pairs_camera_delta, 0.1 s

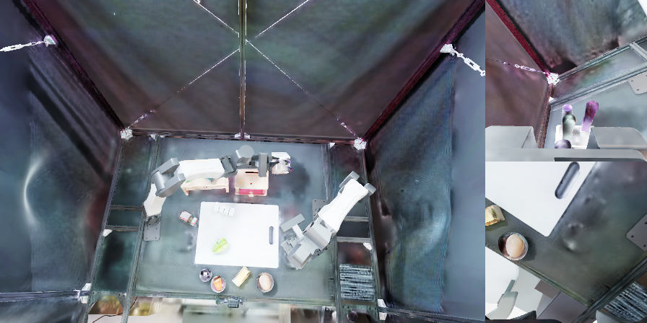R 229 370 1085, -9 47 88, 85 -42 31, 73. L 149 -6 1295, 97 -3 26, -1 99 14, 14. Camera 1345, 0 -39 -92

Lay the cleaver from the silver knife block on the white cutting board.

R: grip=-1 | L: position x=-1 y=+6 z=-47 rotation rx=-0.1 ry=+0.0 rz=+0.2 grip=-14
